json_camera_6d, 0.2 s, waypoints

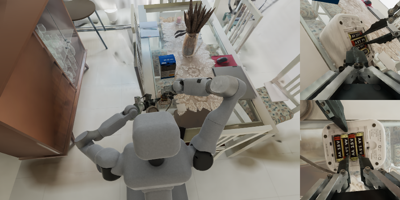R 135 -29 1293, -20 21 96, -12 -98 19, 18. L 81 -13 1290, 72 -33 61, 69 20 -70, 0. Camera 1143, -3 -53 -85
{"right": {"position": [0.135, -0.029, 1.293], "rotation": [-0.973, 0.075, -0.218, -0.116, -0.976, 0.186], "gripper": 0.018}, "left": {"position": [0.081, -0.013, 1.290], "rotation": [-0.111, -0.922, -0.370, 0.686, 0.198, -0.700], "gripper": 0.000}}

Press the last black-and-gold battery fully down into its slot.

{"right": {"position": [0.134, -0.030, 1.288], "rotation": [-0.973, 0.073, -0.218, -0.115, -0.976, 0.185], "gripper": 0.029}, "left": {"position": [0.077, -0.014, 1.290], "rotation": [-0.105, -0.926, -0.363, 0.695, 0.193, -0.693], "gripper": 0.000}}
